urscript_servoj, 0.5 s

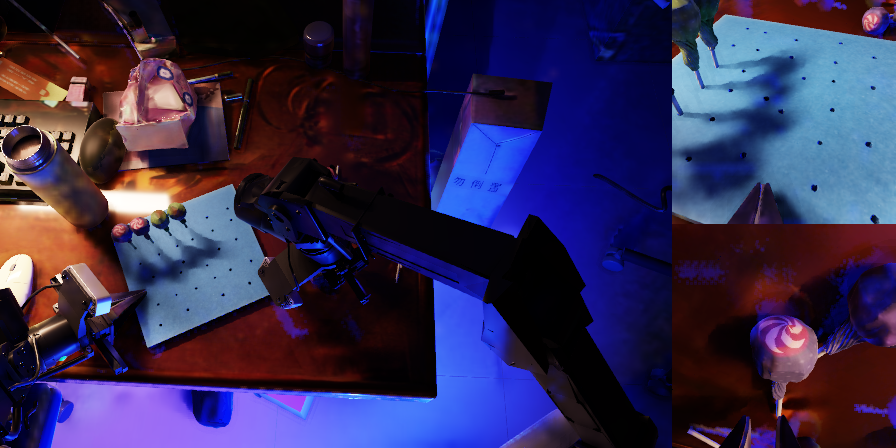R joints 26 129 110 -76 13 -62, 390 -153 32, -2 -26 -96, 100 0 -2, 14. L joints -4 138 94 -17 64 59, 498 123 17, 17 -91 -38, -98 -19 0, 0. Camera 158 -3 766, 36 -21 -91, -51 -86 0
servoj([0.4465, 2.2597, 1.9246, -1.3322, 0.2300, -1.0885]) # right
rq_move(214) # right
servoj([-0.0660, 2.4070, 1.6488, -0.2977, 1.1098, 1.0373]) # left
rq_move(255) # left

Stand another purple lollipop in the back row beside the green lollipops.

servoj([0.4522, 2.2699, 1.8749, -1.2570, 0.2471, -1.0808]) # right
rq_move(255) # right
servoj([-0.0661, 2.4114, 1.6502, -0.3208, 1.0981, 1.0413]) # left
